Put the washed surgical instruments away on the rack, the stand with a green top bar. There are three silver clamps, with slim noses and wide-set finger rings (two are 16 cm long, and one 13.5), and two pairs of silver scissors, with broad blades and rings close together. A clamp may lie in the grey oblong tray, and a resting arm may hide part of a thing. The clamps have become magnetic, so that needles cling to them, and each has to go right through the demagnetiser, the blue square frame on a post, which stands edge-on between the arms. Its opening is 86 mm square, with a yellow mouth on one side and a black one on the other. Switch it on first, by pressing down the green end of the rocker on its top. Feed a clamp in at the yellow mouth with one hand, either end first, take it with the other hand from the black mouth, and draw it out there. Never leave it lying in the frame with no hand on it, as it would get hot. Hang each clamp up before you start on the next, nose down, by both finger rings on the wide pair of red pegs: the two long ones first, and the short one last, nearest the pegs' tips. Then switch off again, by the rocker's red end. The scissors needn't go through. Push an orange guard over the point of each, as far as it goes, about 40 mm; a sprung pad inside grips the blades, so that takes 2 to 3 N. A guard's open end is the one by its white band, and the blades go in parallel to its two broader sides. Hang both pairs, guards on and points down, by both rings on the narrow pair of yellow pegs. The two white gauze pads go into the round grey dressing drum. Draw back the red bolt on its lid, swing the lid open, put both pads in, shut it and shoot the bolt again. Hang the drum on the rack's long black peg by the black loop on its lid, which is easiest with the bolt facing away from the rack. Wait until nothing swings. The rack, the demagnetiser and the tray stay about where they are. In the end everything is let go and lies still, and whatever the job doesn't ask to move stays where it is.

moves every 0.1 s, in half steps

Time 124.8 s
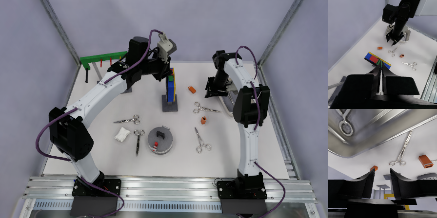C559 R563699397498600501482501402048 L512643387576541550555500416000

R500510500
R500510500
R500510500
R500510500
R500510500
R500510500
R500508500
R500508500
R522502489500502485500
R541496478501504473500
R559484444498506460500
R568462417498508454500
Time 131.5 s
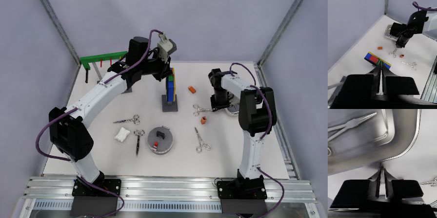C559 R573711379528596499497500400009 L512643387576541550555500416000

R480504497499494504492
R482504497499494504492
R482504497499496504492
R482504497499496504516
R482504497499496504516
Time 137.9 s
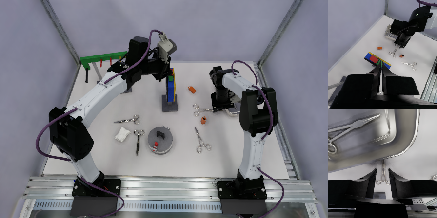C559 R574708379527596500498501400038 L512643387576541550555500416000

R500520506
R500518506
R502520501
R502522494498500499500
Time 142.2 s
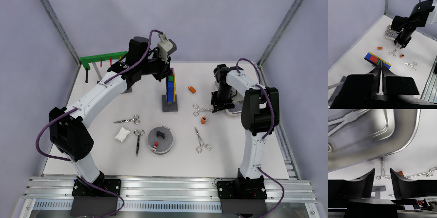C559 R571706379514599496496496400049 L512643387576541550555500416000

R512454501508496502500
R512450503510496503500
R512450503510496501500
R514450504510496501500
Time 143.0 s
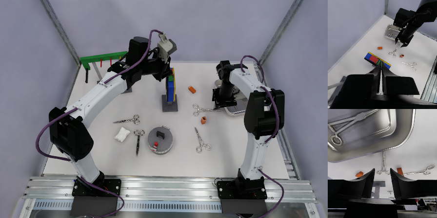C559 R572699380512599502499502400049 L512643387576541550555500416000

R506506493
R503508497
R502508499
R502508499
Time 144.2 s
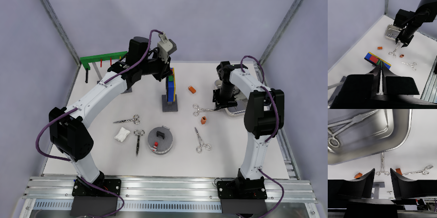C559 R572700379512599500499500400049 L512643387576541550555500416000

hold
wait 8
R506478502500502485500
R512456503500502471500
R509468507502502471500
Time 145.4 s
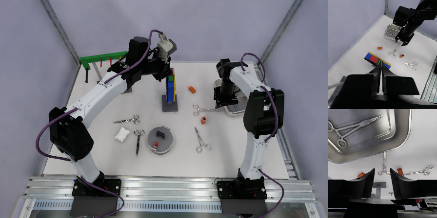C559 R573698381516599502497502400049 L512643387576541550555500416000

R498496499500500477500
R500528479491500487500
R504542470488502492500
R506538471487502494500
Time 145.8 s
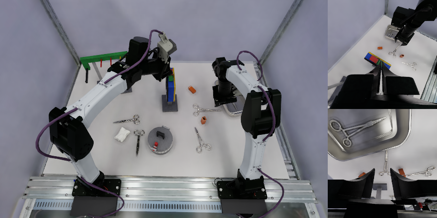C559 R573696381525597503498503400049 L512643387576541550555500416000

R504530478491500495500
R501520488495500496500
R501516488
R501516488
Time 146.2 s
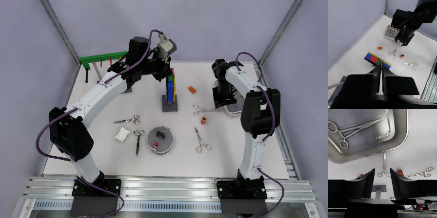C559 R573698381525597501498502400049 L512643387576541550555500416000

R499516487
R499512489
R498508493
R499504498
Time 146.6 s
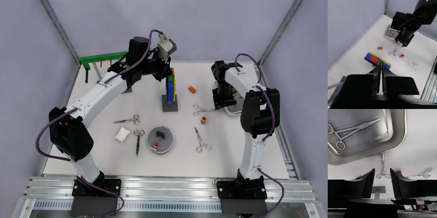C559 R573699379526597500498500400049 L512643387576541550555500416000

hold
hold
hold
hold
R497518510504500501490
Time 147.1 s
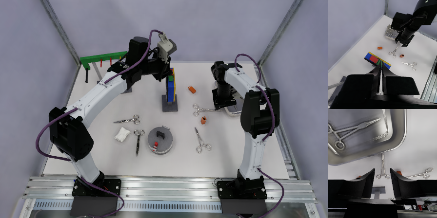C559 R573700379526596500498500400048 L512643387576541550555500416000

R496534522510500501490
R496550514506500502490
R497554503502500501500
R498544501
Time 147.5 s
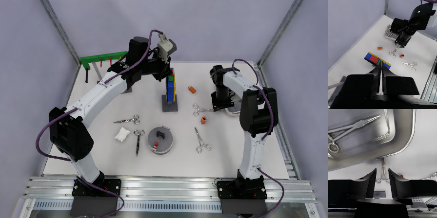C559 R573707379526596500498500400037 L512643387576541550555500416000

R498530501
R496520505502500501500
R498516508
R498518501
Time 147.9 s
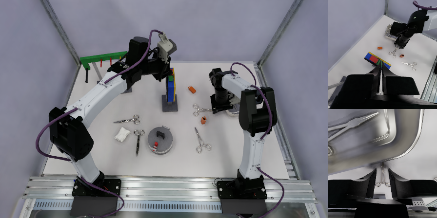C559 R573711379526596500498500400037 L512643387576541550555500416000

R499520498498500499500
R499516496
R500516494
R500516494
R499516496
R499516496
R499516496
R499516496498500499464
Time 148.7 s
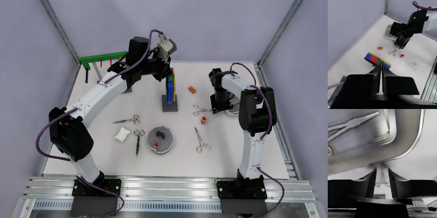C559 R573711379527596499498500400031 L512643387576541550555500416000

R499516496498500499464
R501516498500500500476
R499516502500500500492
R499516502500500500492
R499516502500500500492
R493508502
R484498504
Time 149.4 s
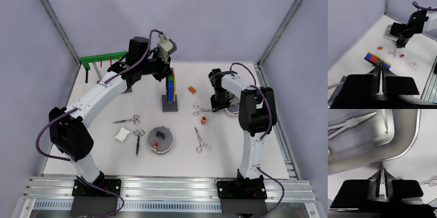C559 R573711378527596498498499400009 L512643387576541550555500416000

R481502503
R476508504
R478508504
R482508505
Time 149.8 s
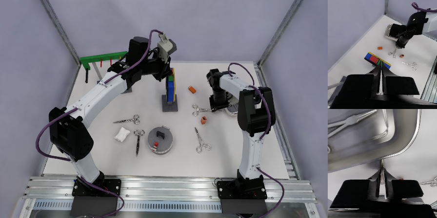C559 R572711378529596499498500400009 L512643387576541550555500416000

R484508506500500506492
R484508504500500506492
R484508504500500506492
R484508506500500506492
R484508504498500506516
R485506502498500506516
R485508502498500506515
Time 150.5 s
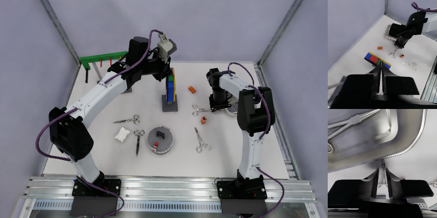C559 R572711380529596501498502400023 L512643387576541550555500416000

R486508492496498507500
R486508492496498507500
R486508492496498505500
R488508492496498505500
R488486474488498507500
R489462458479498509500
R494420476488498522525
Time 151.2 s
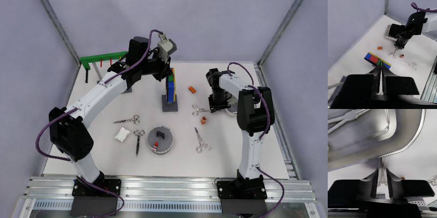C559 R571711379527596499498500400024 L512643387576541550555500416000

R506378500501498534525
R517392521512500530518
R525418523516500523500
R521448506511498511500
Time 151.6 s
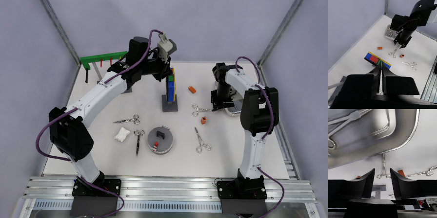C559 R571704380515599497496498400049 L512643387576541550555500416000

R512468493507496506500
R510470492505496504500
R510466494505496504500
R510458503510496503500
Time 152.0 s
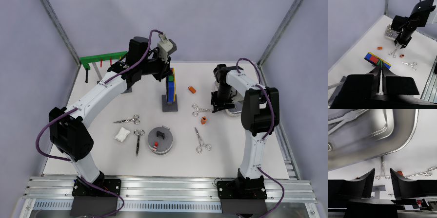C559 R571705379514599495496496400049 L512643387576541550555500416000

R512456503510496503500
R512456503510498503500
R512456503510498503500
R508458502508498502500
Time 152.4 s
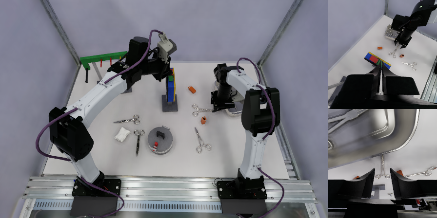C559 R571704379513599497498498400049 L512643387576541550555500416000

R510464501508498500500
R509478498
R507494496
R504506495
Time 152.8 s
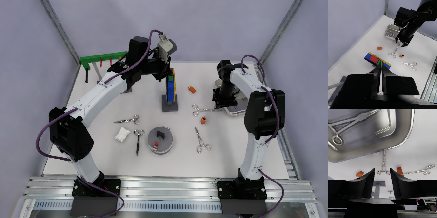C559 R572699380512599502499502400049 L512643387576541550555500416000

R502510494
R502510494
R503510497
R503510497
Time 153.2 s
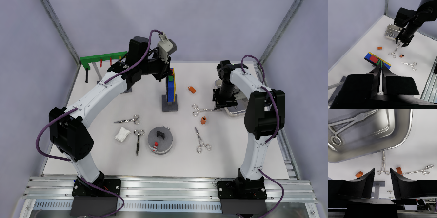C559 R572699379512599501499502400049 L512643387576541550555500416000

R502508499
R502508499
R502508501
R502508501
R503524511502502501490
R506542522508502500490
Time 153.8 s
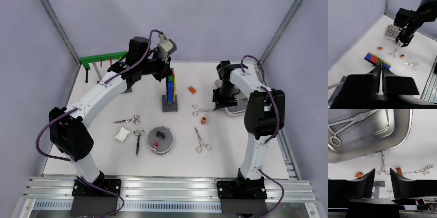C559 R572700379512599501499501400043 L512643387576541550555500416000

R510556515504504499490
R514560510502504501500
R511546511
R509534513
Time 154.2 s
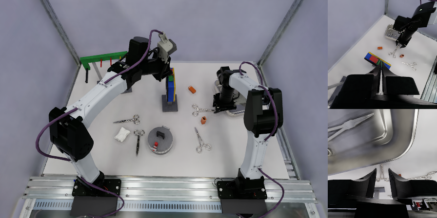C559 R574708378513599498497498400037 L512643387576541550555500416000

R502524515506500500500
R498522516508500500500
R499524512506500500500
R498526506502500501500
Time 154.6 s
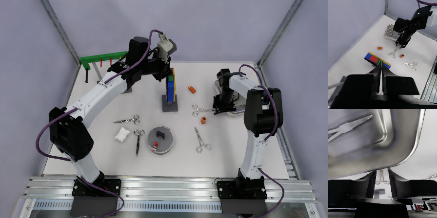C559 R575711377512599498496499400037 L512643387576541550555500416000

R498518508
R497516510
R497516510
R497516510
R497516510
R497516510
R497516510502500501464
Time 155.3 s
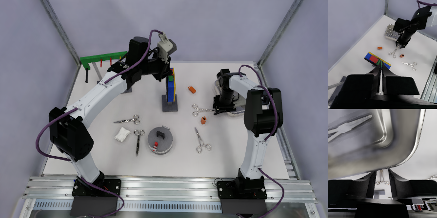C559 R575711378512599499496499400031 L512643387576541550555500416000

R497516510502500501464
R498516506500500500476
R498516506502500501493
R498514506502500501493
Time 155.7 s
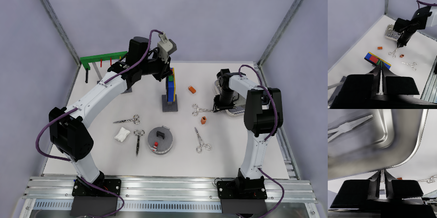C559 R575711378512599499496499400009 L512643387576541550555500416000

R499514504500500500493
R499514504
R499514504
R499514504
R499514504
R499514504
R499514504
R499514504
R499514504
R499514504
R499514504
R499514504
R499514504
R499514504
R499490502 L498478508500488484514
R499466502 L494456515500476469512
R497436512509500498493 L479456509492458454520
R494404521521500498493 L461452500484446444508
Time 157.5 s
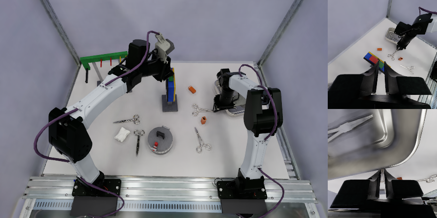C559 R575711378512599498496499400009 L512644388575536556562491422017

R482368566561500498493 L446454491480438436515
R469332604596500499493 L444458491477436432509
R456310614618500501493 L445474495475434431515
R442306615626498501493 L448490502473434432509
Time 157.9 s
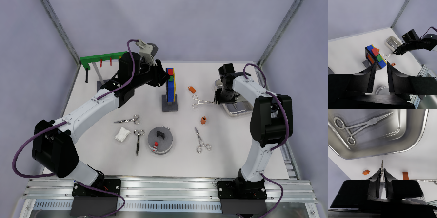C559 R572697385514595528498529404009 L505644383565526571575463445034

R440320600622498502493 L448500507470432434518
R441332586617500505493 L448504509470432434512
R446344568609500505493 L450508507470432434520
R448344554604498506493 L455512504472432434513
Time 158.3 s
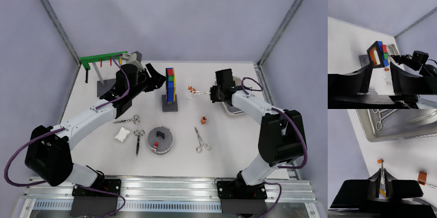C559 R565686391513575564502565424009 L499649383548526584574437477055

R455368537588498503493 L459520505472434434521
R462394525574498504493 L459528505472432436513
R455406521557498503493 L462530510472432436521
R445410520546498504493 L463530513474432435513
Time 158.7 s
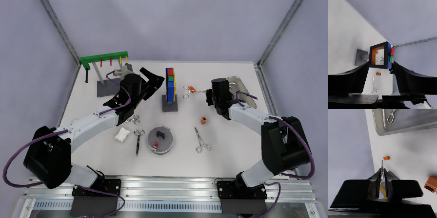C559 R560684391513560579504579439009 L496655383530529591557418508079

R440404523540496507493 L467536516474432437509
R442408521533494509493 L467554516471434440500
R464418519528498510493 L474574520467436445500
R476424520525500509493 L478590519462440448500
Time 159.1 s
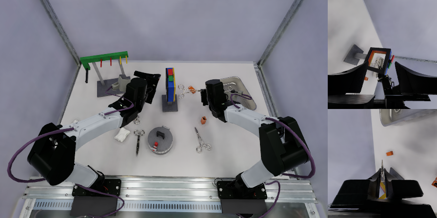C559 R554682391511556582507582443009 L494660385514535593525408531083

R482424522524500511493 L485586523466448457500
R482424522524500511493 L493568527473454462500
R482424522524500511493 L507536535485466473500
R482424522524500511493 L519516538493474481500
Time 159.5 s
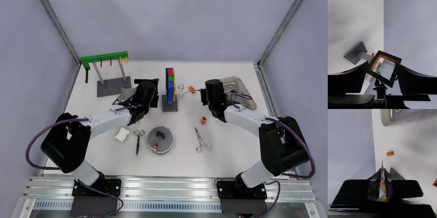C559 R553681391511555583506583444009 L495671388504546589503411546083

R484428520522500510493 L520506534496484491500
R488436515518500509493 L517506528499488498500
R493454509513500506493 L505506518498492501500
R499474502508500502493 L499504512499492502500
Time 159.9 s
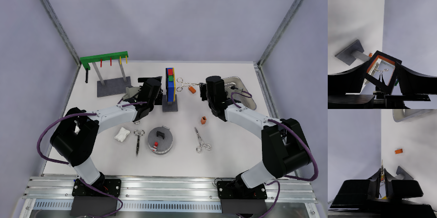C559 R551672394509547588503588452009 L499672392504547588498412547083

R501494498 L494502507499492504500
R501508498 L492500506499494504500
R501512496 L492500506499494504500
R501512496 L495502505499494504500
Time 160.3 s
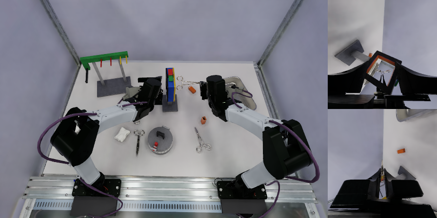C559 R551671394509546588502589454009 L499672392503547588498412547083

R501512496 L495502505499494504500
R501512496 L495504503
R501512496 L496504501
R501512496
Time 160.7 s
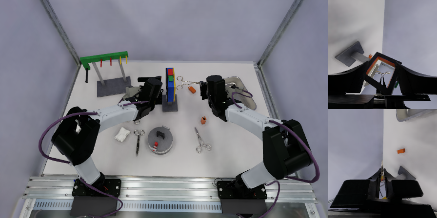C559 R551671394509546588502589454009 L498672393500547588498412547083

R501512496
R501512496
R501512496
R493514494494498500493 L502498501
R486518492493494502493 L504498501
R473520493494500500493
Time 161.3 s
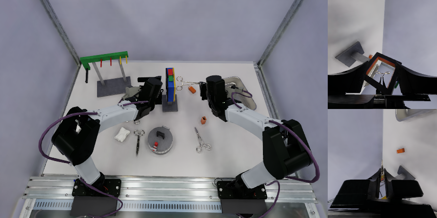C559 R551671394508547588503588453009 L498672393500547588498412547083

R462518496494506500493
R435518497494506500493
R417514502496504501493
R424504506
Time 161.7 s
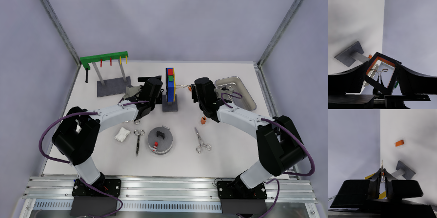C559 R539674392506549587505587451009 L498672393500547588498412547083

R438498508499504502493
R458498509
R468498510500506500493
R469500508499504502493
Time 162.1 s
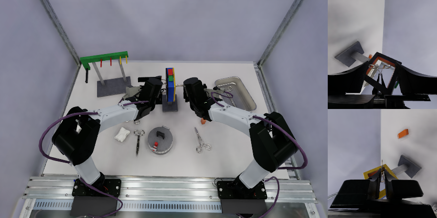C559 R531673392505548587504587452009 L498672393500547588498412547083

R467502506499502502493
R478502506
R487502509
R497502510
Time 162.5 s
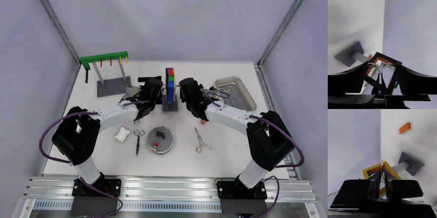C559 R527673391504548588504587452009 L498672393500547588498412547083

R502502509
R500502508
R500502508
R500502508 L500500500500500500460
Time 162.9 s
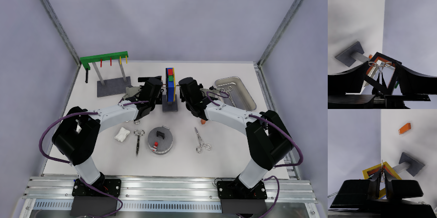C559 R527673392505548587503587452009 L498673393500547588498412547079

R501502504 L500500500500500500460
L500498500500500500460
L500498500502502501460
L500498500502502501460
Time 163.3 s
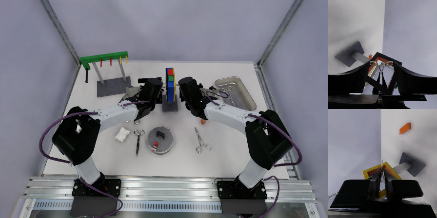C559 R527673392506548587503587452009 L498673393500547588498412547073

hold
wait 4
R500504500
R500504500
R500506500
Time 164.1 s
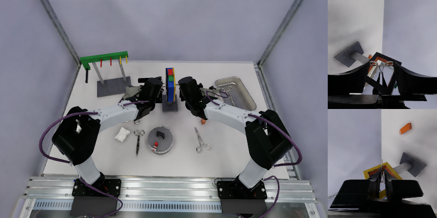C559 R527672393506548588502588452009 L498672393500547588498412547073

R501506498
R501506498
R501506498
R501504498
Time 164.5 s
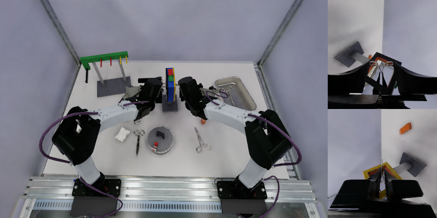C559 R527672393506548587502588452009 L498672393500546589498411546073

R501504498
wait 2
R501504498501498498516
R501504498501498498517
R501502498501498498515
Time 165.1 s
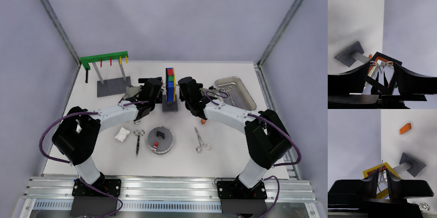C559 R527673393506548587503587451024 L498673393501547588499412547073

hold
hold
hold
hold
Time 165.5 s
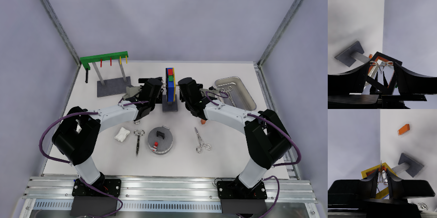C559 R527674392506549587504587451024 L498673393501547588499412547073

R507484489502494501500 L492492498501504496490
R517470478502486501500 L487484494504510495490
R533476472505462481500 L451482491504514495490
R540470474510436463500 L420476490505516495490
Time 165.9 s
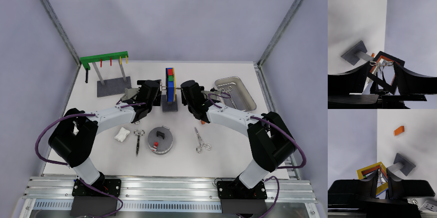C559 R530676388502551586514585449024 L495674390505549587501413549073

R570482488510428449511 L360482497504504499490
R584500496508426440511 L324494499503496505490
R587514499507426436511 L339492506505500528490
R587520499508424434500 L366484513508508548490
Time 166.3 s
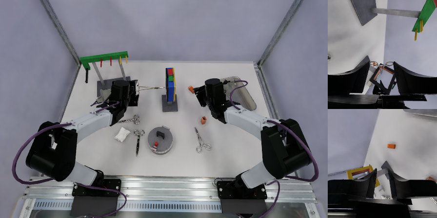C559 R548681388493554584550575457036 L466674390496548587502413549073

R587512501509424436506 L414470520511516567490
R588506503511424437505 L441468519511520580490
R590506504511424437510 L452458524514520585490
R593514501507426436507 L450442532520518586490
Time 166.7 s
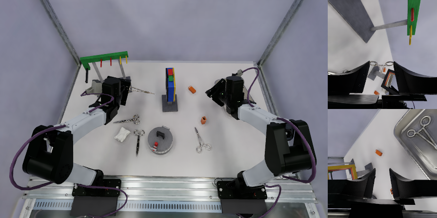C559 R565685389486557581580554476045 L457673391490545589536418545073

R595522501505426435505 L450426538524516587490
R596528504502428434500 L447416543528514588490
R600524513501430436500 L447408543530514587490
R603518518503432437500 L446402545530514587490
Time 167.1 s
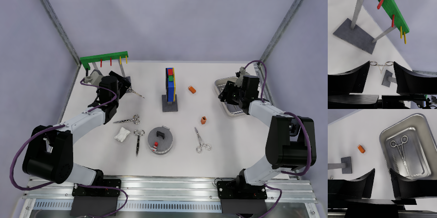C559 R583691390484563576597525500048 L451670393484533593570438534073

R599506525507444446500 L447404543530512587490
R596498528509456453500 L447406541530512589490
R565502526508468469500 L450412538528512587490
R541508526510476480500 L451424536524512585490
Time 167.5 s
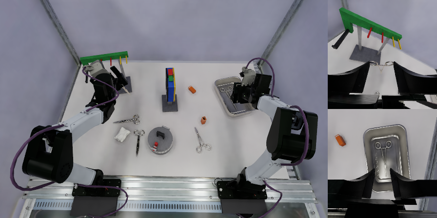C559 R598694392486567573599502517048 L444661397481517597592468524073

R512516516506482493500 L454446531519510574490
R497520512504488499500 L462468527512510563490
R495506511505492504500 L471492531504508547490
R495500509505494505500 L478510535499508533490
